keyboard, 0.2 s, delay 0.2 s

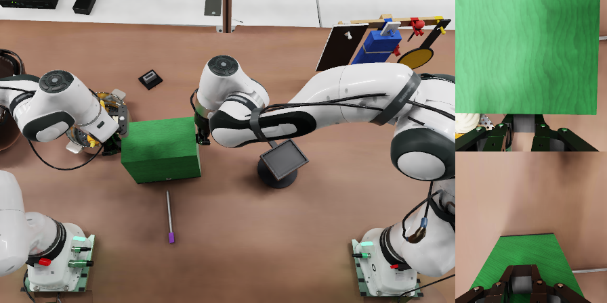R -80 922 475, -20 98 -1, 9 1 -100, 26. L -350 928 444, 9 100 3, 11 2 -99, 25. Camera 1105, 1 91 42, 100 -1 0

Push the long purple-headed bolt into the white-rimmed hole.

R> z31 L> z31
